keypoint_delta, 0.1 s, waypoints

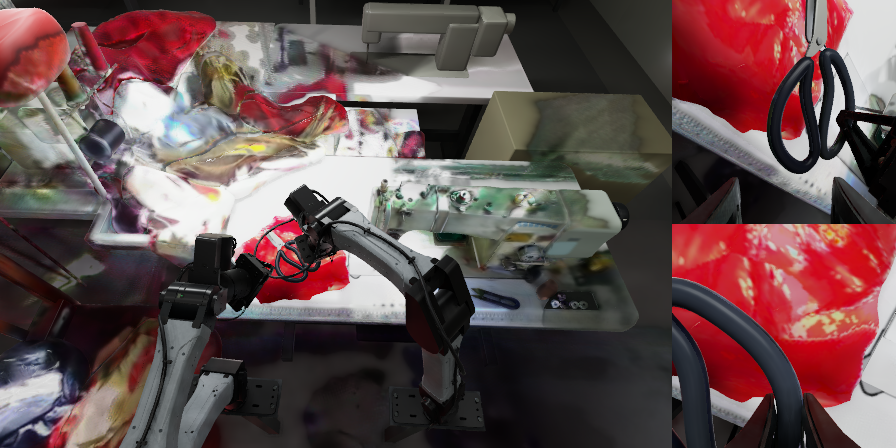R -35 778 449, -13 95 28, 90 0 43, 15. L -147 719 353, 35 76 55, 57 -64 52, 46. Camera 917, 1 83 56, 100 -2 0

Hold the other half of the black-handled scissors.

R499499501509498509482499497 L500500499498504497502497501
